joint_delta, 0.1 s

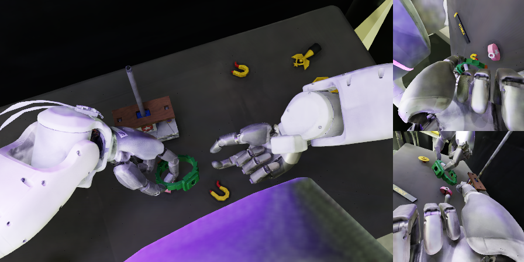R joints 112 -43 -62 100 63 6 -25, 376 -88 117, 26 96 -8, 47 -5 88, 28, tips -30 -78 200, -25 -112 197, -14 -76 99, 6 -79 90, 22 -88 79. L joints 83 -39 -7 88 -87 38 19, 353 22 133, -60 -15 -78, 64 -68 -36, 6, tips -39 89 191, -37 101 190, -18 73 100, 1 74 93, 22 80 85. Camera 187 29 789, 35 -14 -93, -37 -93 0

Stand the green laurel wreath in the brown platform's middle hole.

R493510508501509492511499 L500500500500500500500494t500500500i500500500r500500500
